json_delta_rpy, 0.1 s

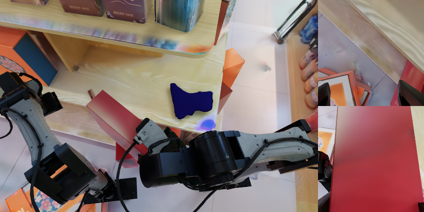R 66 46 577, 50 48 -72, 71 -70 2, 68. L 291 424 453, 41 19 -89, 42 -91 0, 70. Camera -89 25 1103, 47 -3 -88, -10 -100 -2

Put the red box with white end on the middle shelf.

{"right": {"position": {"x": 0.0, "y": 0.5, "z": 0.3}, "rotation": {"roll": -0.2, "pitch": 0.1, "yaw": 0.0}, "grip": 0.28}}
